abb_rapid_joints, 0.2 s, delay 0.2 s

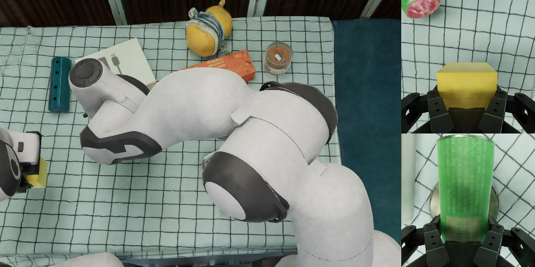R joints 31 31 17 -113 -14 142 72, 414 203 64, 0 0 -100, -87 -50 0, 57. L joints 16 -20 15 -168 9 148 66, 289 407 129, 0 0 -100, -100 -2 0, 56. Camera 20 -5 1107, 34 -1 -94, -4 -100 0
T_ROB_R: MoveAbsJ [30.6,31.1,17.2,-112.9,-14.3,141.7,72.0], vmax, fine, tool0;
T_ROB_R: g_MoveTo 57.2;
T_ROB_L: MoveAbsJ [16.1,-20.3,14.8,-168.1,9.5,147.9,66.0], vmax, fine, tool0;
T_ROB_L: g_MoveTo 55.9;

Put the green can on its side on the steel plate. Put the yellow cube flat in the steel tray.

T_ROB_R: MoveAbsJ [31.0,33.8,16.6,-112.5,-15.6,144.1,72.9], vmax, fine, tool0;
T_ROB_R: g_MoveTo 17.6;
T_ROB_L: MoveAbsJ [16.1,-20.3,14.7,-168.0,9.4,147.9,66.0], vmax, fine, tool0;
T_ROB_L: g_MoveTo 16.5;
